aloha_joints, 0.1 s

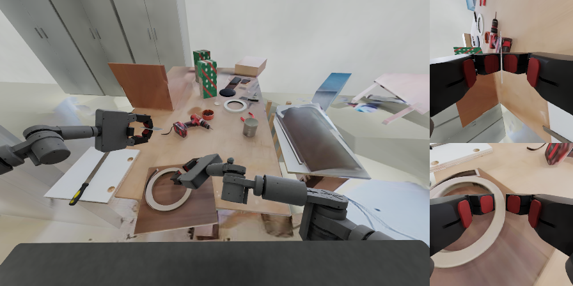R joints 144 -107 7 62 26 -48 -144, 611 196 44, 46 57 -68, 78 -63 0, 2. L joints -127 -33 145 -104 -39 32 59, 806 374 196, 74 -36 -57, -51 25 -82, 1. Torso joints 574. Base. Head 0 46. Camera 138 2 737, 71 0 -71, 0 -100 -1
[-2.217, -0.573, 2.537, -1.818, -0.678, 0.553, 1.038, 0.01, 2.521, -1.873, 0.129, 1.085, 0.457, -0.834, -2.512, 0.02, 0.574, 0.000, 0.000, 0.000, -0.001, 0.797]

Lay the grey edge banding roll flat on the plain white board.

[-2.217, -0.573, 2.537, -1.818, -0.678, 0.553, 1.038, 0.00, 2.545, -1.856, 0.081, 1.090, 0.479, -0.809, -2.477, 0.40, 0.574, 0.000, 0.000, 0.000, 0.000, 0.796]
